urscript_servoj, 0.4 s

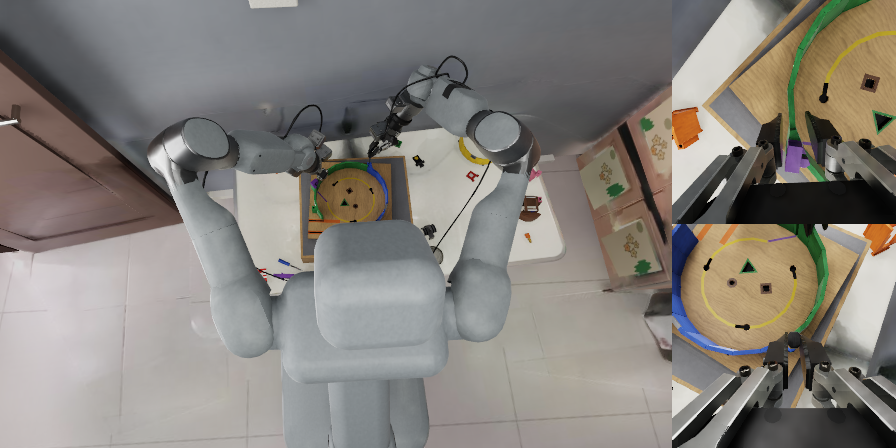R joints 37 68 -107 53 61 19 -68, 553 -94 208, -20 44 -87, 90 44 1, 14. L joints -51 -72 119 -95 -129 22 -8, 509 78 150, 19 -17 -97, -65 -76 1, 22. Camera -43 50 1316, 31 -1 -95, -5 -100 0
servoj([0.6499, 1.1902, -1.8719, 0.9260, 1.0710, 0.3290, -1.1946]) # right
rq_move(221) # right
servoj([-0.8827, -1.2574, 2.0689, -1.6600, -2.2573, 0.3890, -0.1424]) # left
rq_move(200) # left

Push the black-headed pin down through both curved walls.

servoj([0.6317, 1.2005, -1.8711, 0.8933, 1.0842, 0.3403, -1.2146]) # right
rq_move(227) # right
rq_move(197) # left
